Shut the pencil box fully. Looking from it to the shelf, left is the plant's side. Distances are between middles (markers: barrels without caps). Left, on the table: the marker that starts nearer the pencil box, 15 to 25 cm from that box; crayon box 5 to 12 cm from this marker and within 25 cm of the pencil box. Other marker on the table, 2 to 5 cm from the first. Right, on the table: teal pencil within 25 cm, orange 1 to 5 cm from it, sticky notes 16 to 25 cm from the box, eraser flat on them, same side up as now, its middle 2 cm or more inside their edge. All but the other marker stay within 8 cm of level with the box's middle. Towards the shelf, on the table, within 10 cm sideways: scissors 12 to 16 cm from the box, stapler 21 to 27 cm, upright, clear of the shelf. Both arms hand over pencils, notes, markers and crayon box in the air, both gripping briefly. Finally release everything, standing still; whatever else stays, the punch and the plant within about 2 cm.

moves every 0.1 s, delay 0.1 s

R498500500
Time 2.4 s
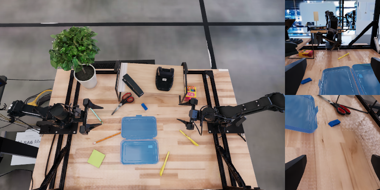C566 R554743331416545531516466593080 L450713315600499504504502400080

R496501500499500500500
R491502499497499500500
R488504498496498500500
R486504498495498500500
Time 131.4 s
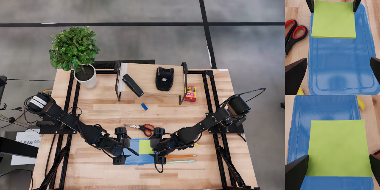C566 R512744281438578501501499600074 L486737280561579502501502400079

R514501503
R514501503
R515500502
R515500502500499501490
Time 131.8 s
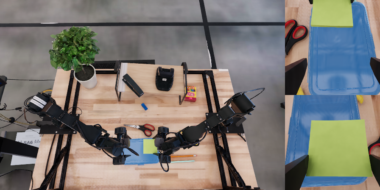C566 R517744282438578500500499600074 L486737281561579502501502400079

R515500503
R515501503
R515501503
R514500503
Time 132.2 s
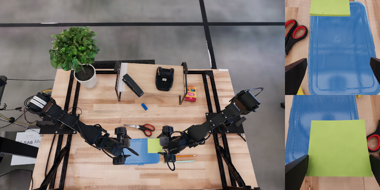C566 R523744283437578500499499600074 L486737280561579502502502400079

R514501503500499500490
R514502503
R515502502
R515501502
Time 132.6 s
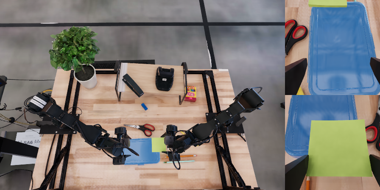C566 R529744284437578499498499600074 L486737280561579502502502400079

R515501503500499501490
R514502503
R513504504
R513506503
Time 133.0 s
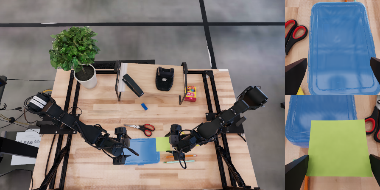C566 R535745285437577499497499600074 L486737280561579502502502400079

R514507503
R512506502499499500490
R511508503
R510511503
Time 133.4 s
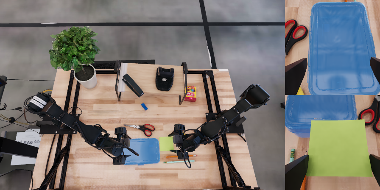C566 R540747286437577498496500600074 L486737280561579502502502400079

R510512503
R509511503
R507512502
R505513502
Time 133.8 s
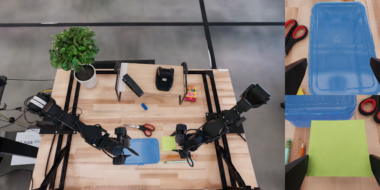C566 R543752287437577497496500600074 L486737281561579502502502400079

R504515502500499501490
R504514502
R505514502
R504514501
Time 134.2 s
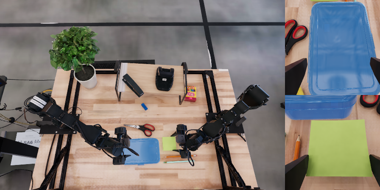C566 R545757288436577497495501600074 L486737281561579502502502400079

R503515502
R502514501
R501511501
R501509501
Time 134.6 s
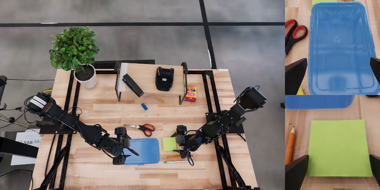C566 R546762288436577496495501600074 L486737280561579502502502400079

R501506501
R500504501
R500502500
hold
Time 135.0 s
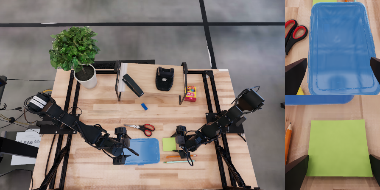C566 R546764288436577496495501600074 L486737280561579502502502400079

R501500500500500500514
R500499500500500500507
R501500501501500500506
hold
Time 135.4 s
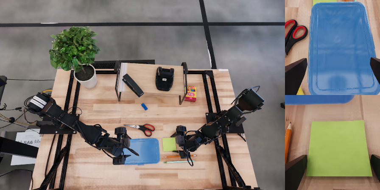C566 R546764288436577497495500600079 L486737280561579502502502400079

hold
hold
R502499500
R502497500
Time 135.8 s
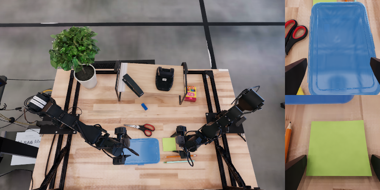C566 R546764288436577497495500600080 L486737280561579502502502400079

R506494501499501499500
R509491502
R510489502500501499500
R509491501500501499500
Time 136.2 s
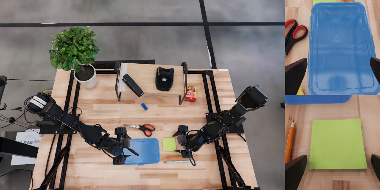C566 R548762288437577497495501600080 L486737280561579502502502400079

R509493502498505495500
R511495505497509492500
R513496507496513489500
R513497507495515487500
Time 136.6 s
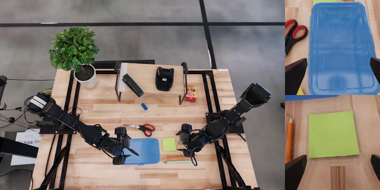C566 R553759290443582500504503600080 L486737280561579502502502400079

R513498507495515487460
R513498507495514487460
R508499504497509492465
R507499503497508493484
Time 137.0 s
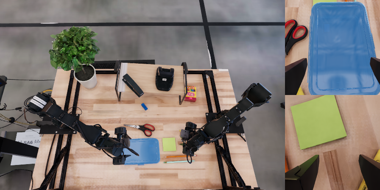C566 R558759293459591504525507597044 L486737280561579502502502400079

R508499504497510492494
R509499505497509491500
R509499505497509492500
R507498504497508493500
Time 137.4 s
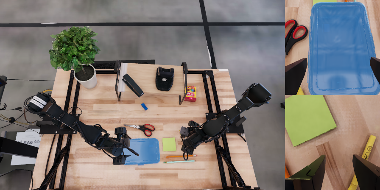C566 R561758295469595505537507593033 L486737280561579502502502400079

R507498504497508493500
R505499503498506494500
R505499502498506495500
R505499502498506495500
